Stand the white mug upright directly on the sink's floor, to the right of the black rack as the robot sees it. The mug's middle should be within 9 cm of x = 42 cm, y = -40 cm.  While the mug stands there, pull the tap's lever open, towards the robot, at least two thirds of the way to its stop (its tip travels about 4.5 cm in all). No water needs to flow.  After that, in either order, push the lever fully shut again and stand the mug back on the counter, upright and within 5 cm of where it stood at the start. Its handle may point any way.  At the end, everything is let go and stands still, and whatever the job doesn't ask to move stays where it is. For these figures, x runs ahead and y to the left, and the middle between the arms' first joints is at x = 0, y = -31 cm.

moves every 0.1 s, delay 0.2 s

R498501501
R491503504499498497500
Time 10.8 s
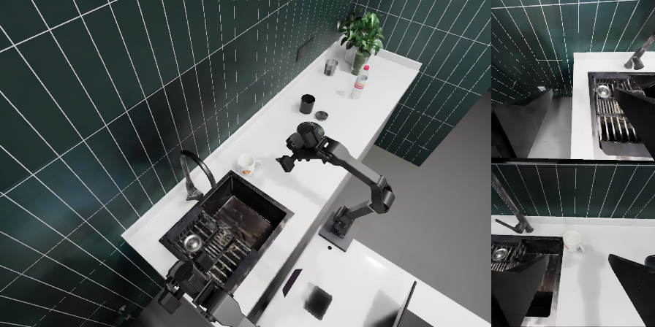C553 R541727441440566545561502579086 L448734308438559551562498578086

R482507509498496494500
R474511512497494492500
R467516515496493491500
R462522516495492490500
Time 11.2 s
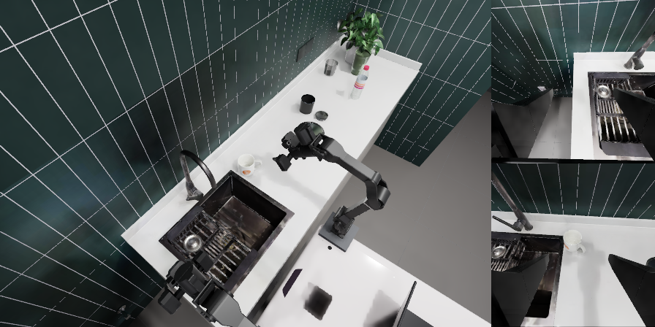C553 R536729443442570542559500581086 L448734308438559551562498578086

R459529517494491489500
R457536517494491488500
R458541516494491488500
R461545513494490489500
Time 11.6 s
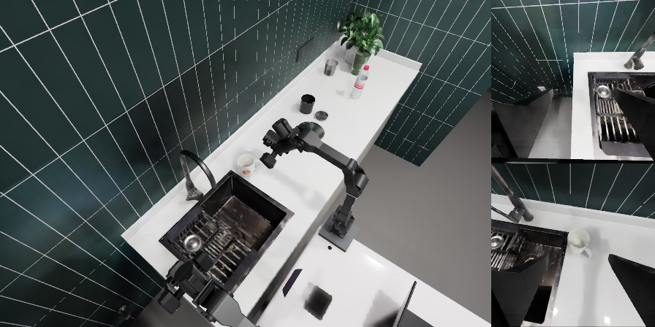C553 R520739450449580530549498587086 L448734308438559551562498578086

R466546511494491490500
R471543508494492491500
R477538505495493492500
R483530503497494495500
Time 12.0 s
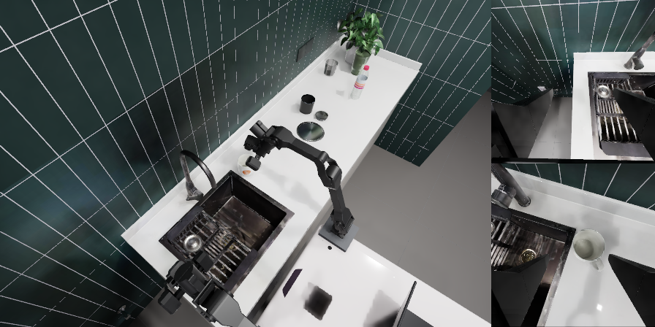C553 R504757455459589517537499593086 L448734308438559551562498578086

R491519502498497497500
R497508501
R499501500
hold
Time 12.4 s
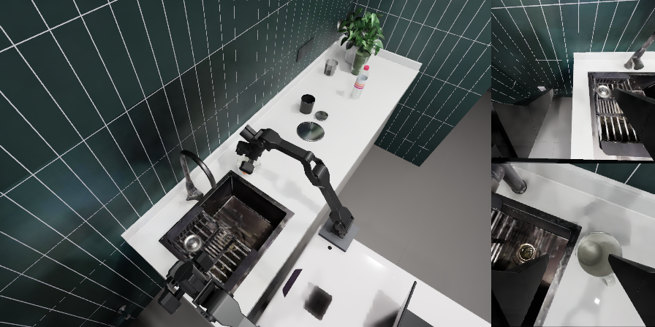C553 R498768456464593511531501595086 L448734308438559551562498578086

hold
hold
hold
hold
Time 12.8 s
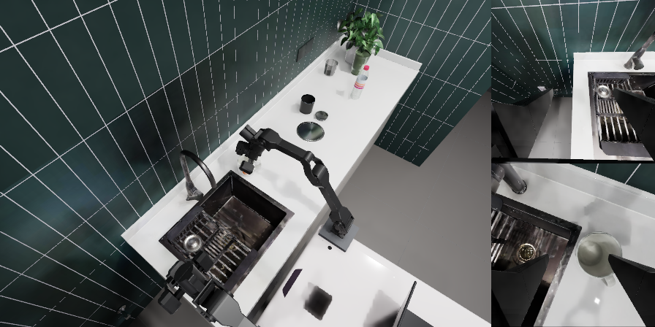C553 R498768456464593511531501595086 L448734308438559551562498578086

R498506500500500500477
R497512501500500500477
R496515501500500500490
R497511501500500500510
R497510500500500500474
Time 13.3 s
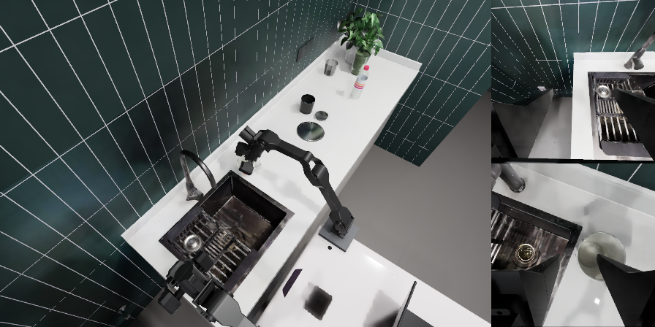C553 R497772457464593511531501595067 L448734308438559551562498578086

R497512500500500500479
R497515501500500500492
R498511501500500500510
R498510500500500500484
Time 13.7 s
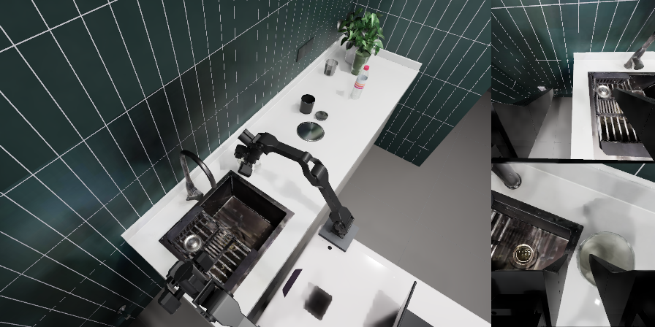C553 R496776457464593511531501595037 L448734308438559551562498578086

R498511501500500500490
R498511501
R499508500500500500506
R499507500
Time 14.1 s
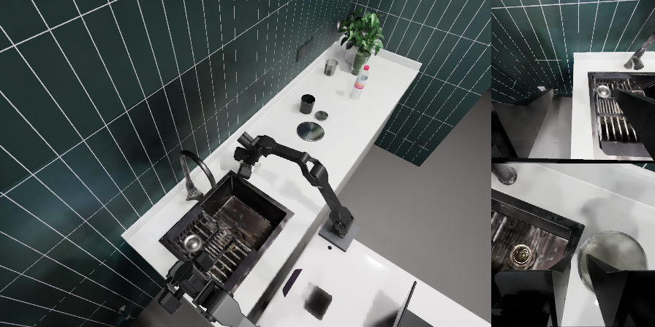C553 R495780457464593511531501595027 L448734308438559551562498578086

R498508500
R499506501
R500503500500500499474
R500501500500500500474
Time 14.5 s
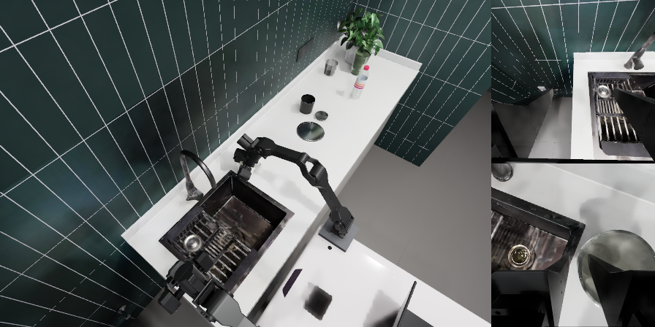C553 R494783457464593511531501595026 L448734308438559551562498578086

R500500500500500500487
R500500500500500500494
R500500500500500500494
R500499500500500500494
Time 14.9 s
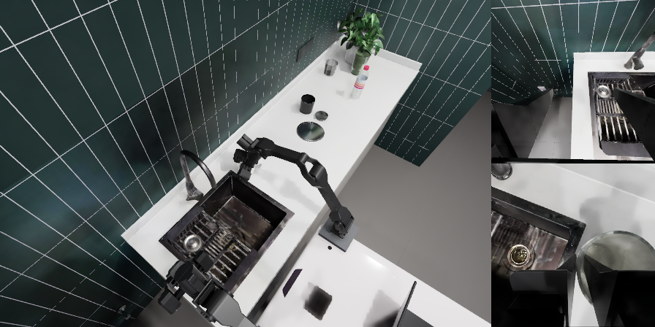C553 R494784457464593511531501595007 L448734308438559551562498578086

R500494500
R500488500
R500487500
R499485500
